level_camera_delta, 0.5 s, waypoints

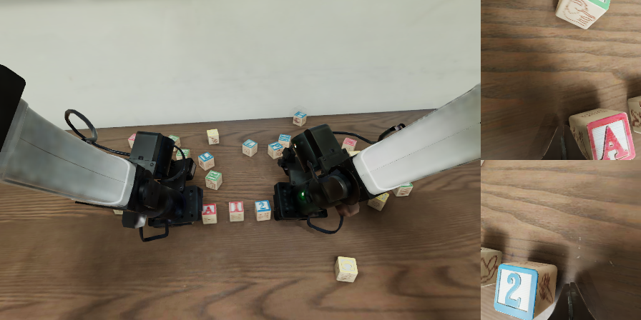R 74 471 391, -41 81 41, 91 32 26, 0. L -100 470 383, 32 82 48, 94 -31 -11, 0. Camera 491, -1 65 76, 100 1 0

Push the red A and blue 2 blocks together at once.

L497503495499500499500
